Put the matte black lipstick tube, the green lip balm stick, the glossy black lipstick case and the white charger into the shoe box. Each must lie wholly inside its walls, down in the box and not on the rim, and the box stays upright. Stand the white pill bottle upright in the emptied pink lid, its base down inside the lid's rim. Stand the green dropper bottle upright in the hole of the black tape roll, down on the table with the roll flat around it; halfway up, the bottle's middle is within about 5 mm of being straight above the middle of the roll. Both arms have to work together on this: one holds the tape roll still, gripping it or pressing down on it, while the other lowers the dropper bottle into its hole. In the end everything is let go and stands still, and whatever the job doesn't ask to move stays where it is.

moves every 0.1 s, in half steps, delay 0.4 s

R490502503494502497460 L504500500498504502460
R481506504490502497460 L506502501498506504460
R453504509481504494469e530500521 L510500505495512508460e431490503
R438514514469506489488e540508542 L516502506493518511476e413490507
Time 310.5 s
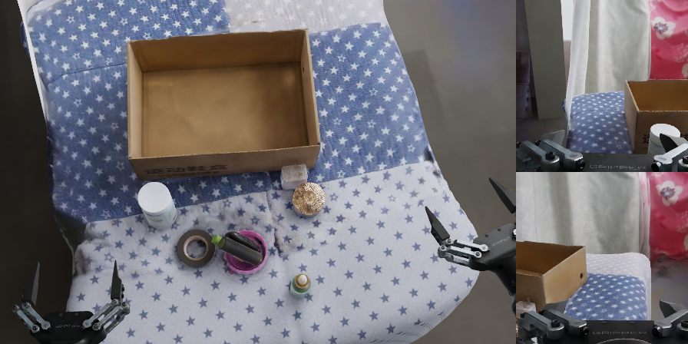C570 R568742330460527588591502541104e590720175 L438739305495524597600503504104e450716142

R414504515465504488500 L527502509488528517488
R414504519463506488500 L537504510486534519495
R410504519463504488500 L535498512486534521500
R415536507450508479500e692382783 L533502511486534523500
R411552501440510474500e614394817 L535500512488536523500
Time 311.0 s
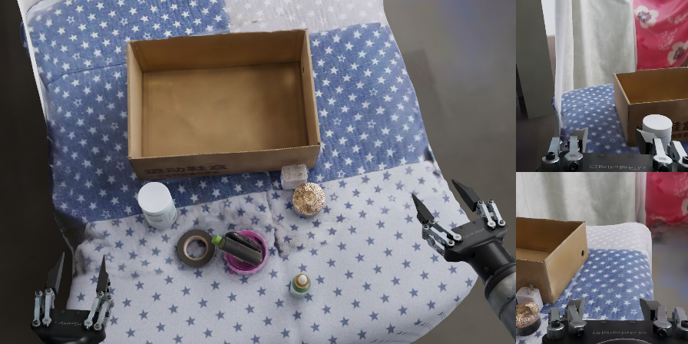C570 R560747332468548582594504534063e597719183 L441741305504530595599509492053e438715144

R420556498435510467500e536418817 L533502511486536521500
R433556503433512463500e469440798 L533504511484536522500
R436544512436510461500e416460767 L531504513486536523500e400470590
R429528521441510464500e381466737 L533504513486536521500e408464597
R419516530447508470500e386408728 L531510511484536522500
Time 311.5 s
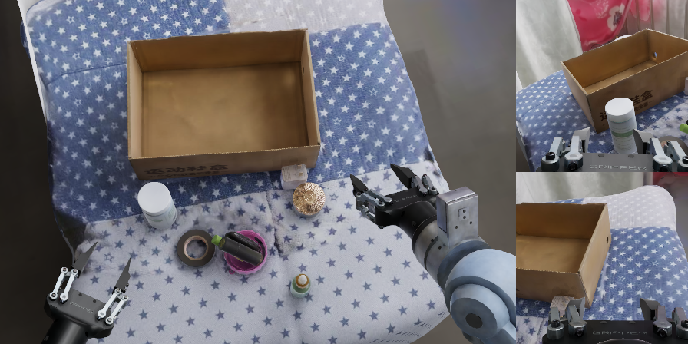C570 R537747338472568568595512528063e622709224 L451742307527546584588524459050e415712155

R432506535464506482500e416386672 L531506513486536523500
R468504541478508484500 L531506515486536523500
R480508520485506490500 L531506515486534523500
R488504515494504495500 L528504517486534521500
R501504506e498460520 L529504515484536520500
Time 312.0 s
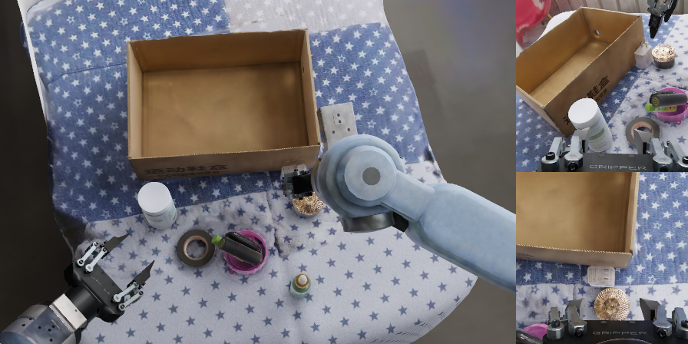C570 R517757338493596527599503517063e606697277 L460745308541565564564530429050e393705179

R498500502e504454521 L528506517484534522500e487466623
R506496505 L530504517486534523500e499468623
L528506517486534523500
Re505466513 L533504515486536523500
Re505454515 L531506515486534523500
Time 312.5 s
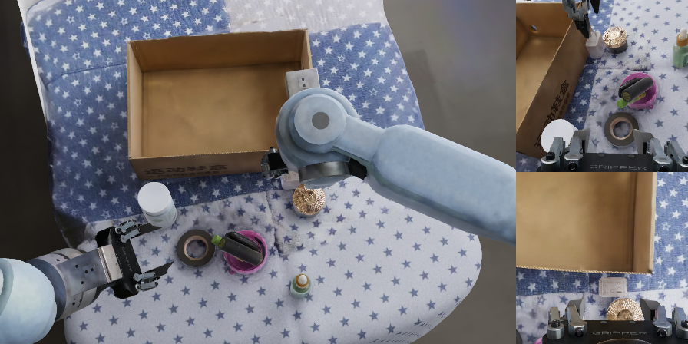C570 R512758341499598518599499513063e598684291 L468747309544581538531526409050e386700208

R506498505 L531506515484534520500
L529508515484534520500e537440612
Re501456514 L522506516486530521500e534432600
Re500444518 L512506515490526519500
R503496506 L509504511493516511500
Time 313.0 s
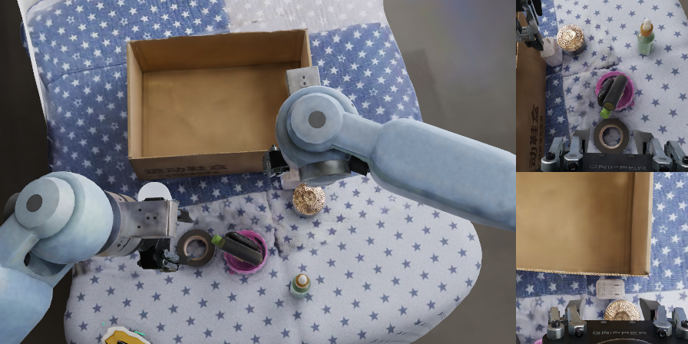C570 R513758342500598518599498513063e599676294 L476749311535593512495515401050e391692237

L503504506495506506500e509462529
L502502504498504504500e500456522
Re497454512 L495502506499504506500
Re497458512
R506498505 Le501488506
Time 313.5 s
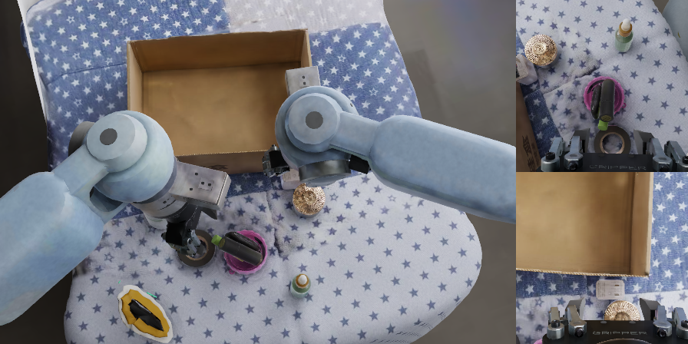C570 R513758342500598519599498514063e599671295 L482750313524597496471503404050e399682256

Le500488504
hold
hold
hold
hold
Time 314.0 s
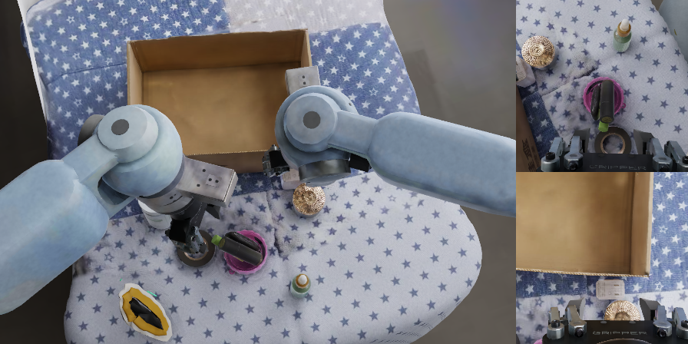C570 R513758342500598518599498513063e599667296 L482750314522597494469501405050e399676260

hold
hold
hold
R499524506 L510524497500500500475
R497548512500498500500 L521548496500502500476
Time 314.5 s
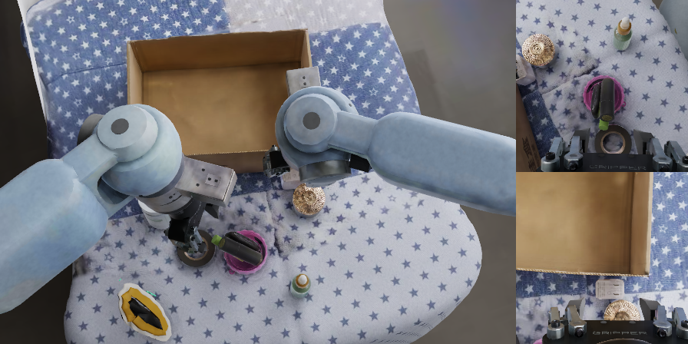C570 R513758342500598518599498513063e599667297 L482750314521598494469501405050e399676260

R501564510 L525566491498502500484e517508512
R501566508 L523570490e517504514
R501546506 L509548495
R502532502e487500507 L507532493
R499526506e487496507 L506528497
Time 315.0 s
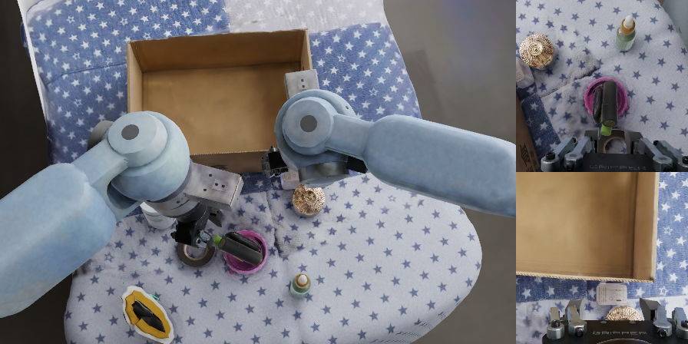C570 R512764343499598519599498514063e598668297 L485756314522597495469502405028e401678260

R501516506500500498466 L505520494498500502483e505494507
R502506504500500500466 L502508496498500502483e503488508
R500502502500500500476 L500500502502500500488
R500502500500500500489 L502500500500500500488
R500502500500500500489 L502500496500500500488
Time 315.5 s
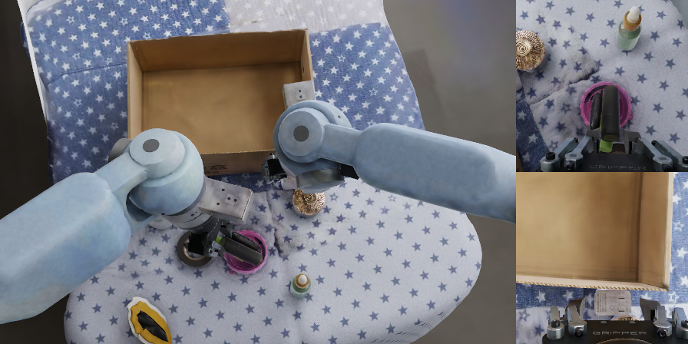C570 R512774345499598518599498514058e595671297 L487767313522597494469501405024e403679262

R500502500500500500489 L502502498
R498484500 L498484500
R496466500 L496466500
R488440501 L498442504
R486426501 L500428504e489444511
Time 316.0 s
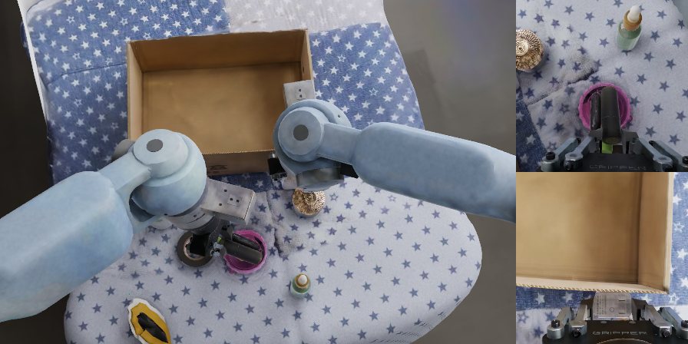C570 R512774345499598518599498514041e595670298 L487767313521598494469501405021e403677263

R486438501 L501438506e491440511
R490456501 L495456508
R496480500 L498480500
R498490502 L500494498
Re498490504
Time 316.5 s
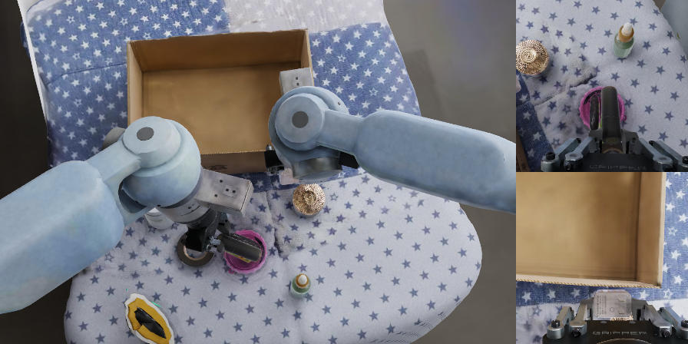C570 R511763344499598518599498514041e595667298 L487756312522597494470501405021e401672263

hold
hold
hold
hold
hold
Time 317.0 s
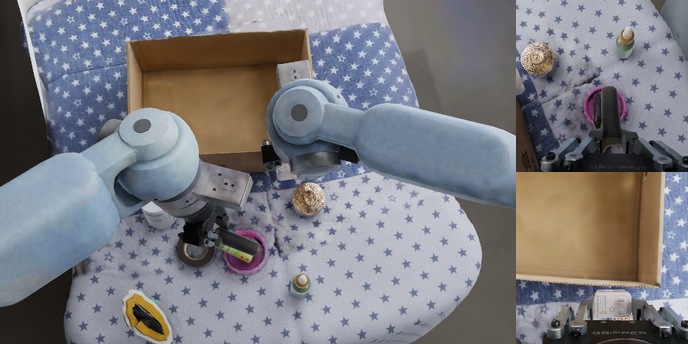C570 R510759344499598518599498514041e595664299 L486752313521598495469501405021e400667264

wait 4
R504474496 L494484519500496498490
R509448493 L488468539498492498490
R508410501 L476444576500484496490
R508388503500496500490 L472430598503478494490e510444519
R492422539502474500490 L466438617503474494490e518444524
R479468570504456500490 L457456626502474496490
R477500584502454500490e372250513 L457486624500474496490
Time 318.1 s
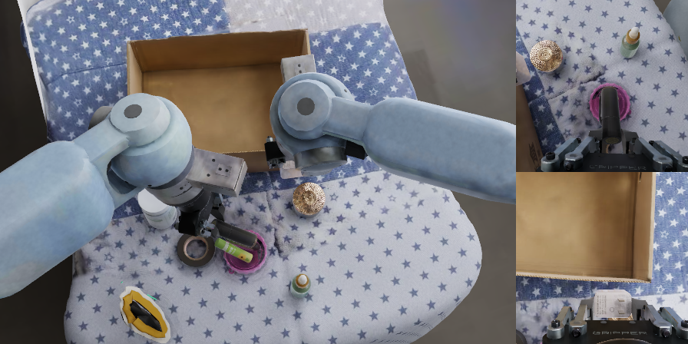C570 R512752343499599517599498514041e596659299 L485748317523597494473500404021e401665265

R480502596502454498490e260176487 L457502626501474494490
R506510615507446493490e229236476 L460536617499474494490e557510536
R533510646511438491490e255332475 L461564607499472494490e565524535
R545518651513432489490e314426487 L461594588498472496490
R544540635511426489490e361502504 L466606577499474494490
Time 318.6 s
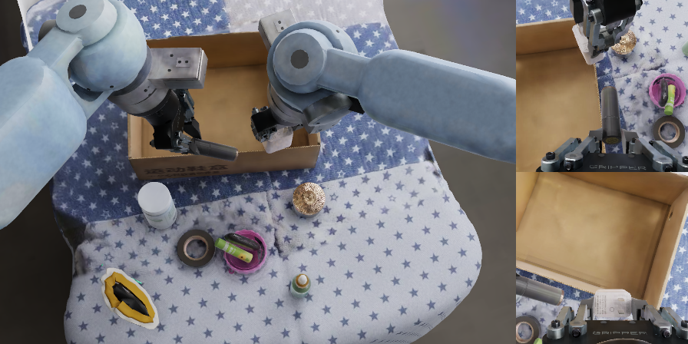C570 R502742349490599514591503540041e589641301 L477737346528596500493502400021e408658271

R530566596505424490490e402556516 L472600557498478496490
R516590560503426492490e433592523 L477588546498480496490
R511592531501448494490e464594522 L483568530500486498490
R502574516500470498490 L484558514500492500490
R495554514502486500490 L489532507500498500516
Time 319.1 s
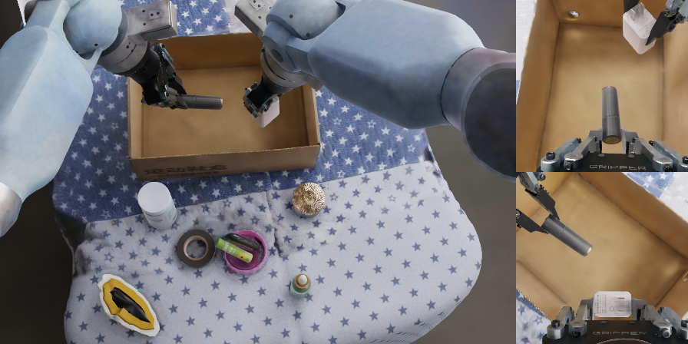C570 R500752367485598513567500574040e558621302 L471755369533594506513502401021e426666279

R499552508 L494514501498498500516e534506505
R499530506500500498516 L492504501498498502513
R500510504500500498516e512518503 L492504499
R500502502500498498512e514510503
hold
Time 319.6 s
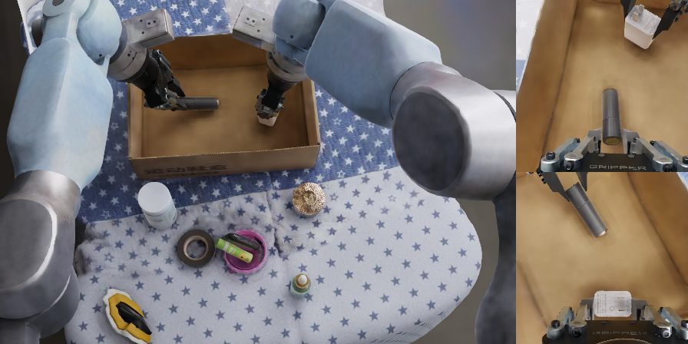C570 R501771372483598508537498593040e549639306 L469768374535593508520501402028e442674283

hold
hold
hold
R498474500 L498478496
R498448500 L497454490
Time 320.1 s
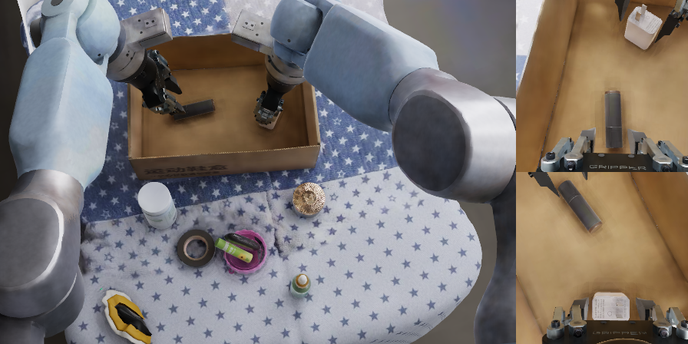C570 R501773373484598508537498593055e551642306 L468769374534594508521501402036e441673282

R498408504501498506500 L493428467504490496500e340468455
R502388502499496510500e549428491 L498416441507478491500
R502388476497494514496e568422485 L499414411505476488500e319482405
R495400449496492520500 L504412400507476489500
R495446407494490517500 L505430396507478491531
R498480381494490516500 L501450390505476490531
R498502363492490515500 L476488383504474496521
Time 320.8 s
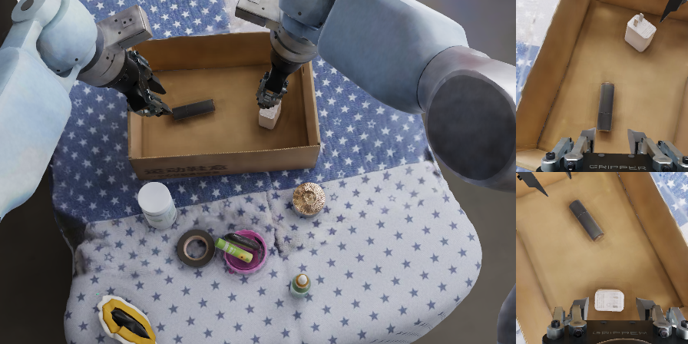C570 R501755372480598507535500594055e557630304 L463756367534593514535502406036e415667273

R498502365494490517500 L469516376504472496505e424448398
R497516369494490517500 L478536377501476494500e440490403
R499530371492490515500 L489534388501478494500
R502552384493490513500e563540496 L496528419501484494500
R500566398494490516500e558560502 L506520444500492496500
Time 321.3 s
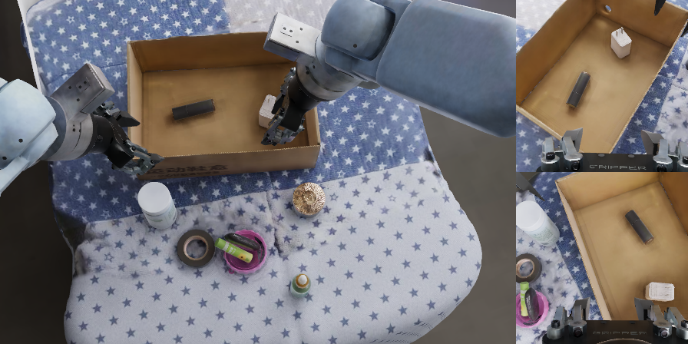C570 R501745349465594503528508596052e576617299 L459744344537588531559503420067e386653250

R498556421495494512500 L504506476e497478492
R500538446495496508500 L505500488e503466506
R500516478
R505508492
hold
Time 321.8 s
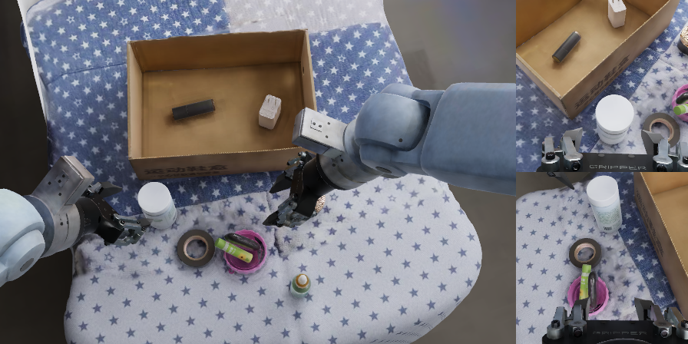C570 R501755322452588496518515597052e591622296 L456751324535586538572502430067e376653232

hold
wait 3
R480514500500500500472
R460530500500498500472
R450546495498498500482
R452552499498498500495
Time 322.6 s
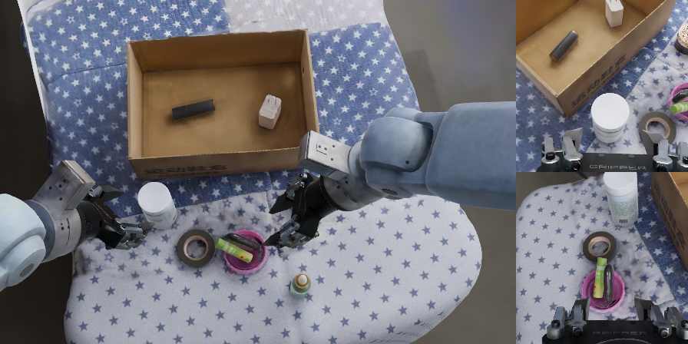C570 R501759317450586494517517597052e592626297 L456750324535586538572502430067e376650233

R472534499
R486522503e495528508
R488522503e499528506
R492516499500502500476
R496506502500500500476
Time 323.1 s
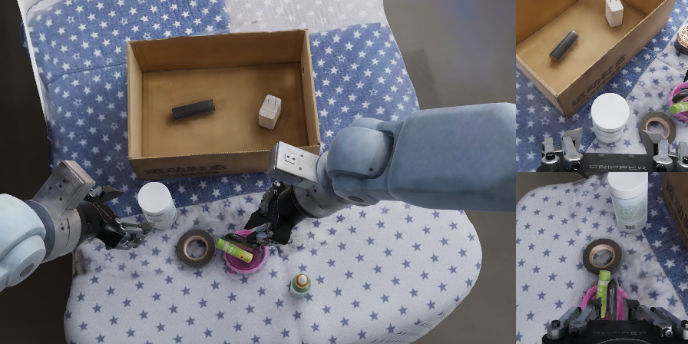C570 R492767316450586492515518597025e584632302 L456750324535586538572502430067e376650233

R498500500500500500487
R500500500500500500487
R498500500500500500487
R498484500
R496466502
